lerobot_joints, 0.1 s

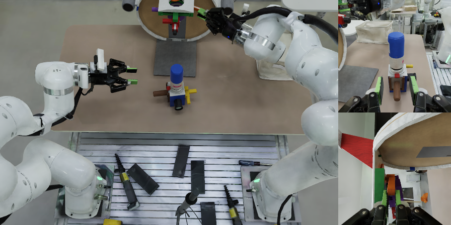R joints 33 -7 -12 -132 129 133 -50, 581 -85 310, 59 81 0, -1 0 -100, 12. L joints -24 -39 21 -164 -77 119 124, 341 174 228, 14 -96 -23, -99 -14 0, 47. Camera -245 18 1165, 42 2 -91, 2 -100 -1
{"right_j1.pos": 32.7, "right_j2.pos": -7.3, "right_j3.pos": -11.9, "right_j4.pos": -131.5, "right_j5.pos": 128.7, "right_j6.pos": 133.3, "right_j7.pos": -49.9, "right_grip.pos": 14, "left_j1.pos": -23.8, "left_j2.pos": -39.3, "left_j3.pos": 21.1, "left_j4.pos": -164.1, "left_j5.pos": -77.0, "left_j6.pos": 118.9, "left_j7.pos": 124.2, "left_grip.pos": 54}

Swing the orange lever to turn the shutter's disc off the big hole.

{"right_j1.pos": 33.2, "right_j2.pos": -8.0, "right_j3.pos": -11.2, "right_j4.pos": -132.3, "right_j5.pos": 129.3, "right_j6.pos": 133.7, "right_j7.pos": -50.4, "right_grip.pos": 0, "left_j1.pos": -23.8, "left_j2.pos": -39.3, "left_j3.pos": 21.1, "left_j4.pos": -164.1, "left_j5.pos": -77.0, "left_j6.pos": 118.9, "left_j7.pos": 124.2, "left_grip.pos": 53}
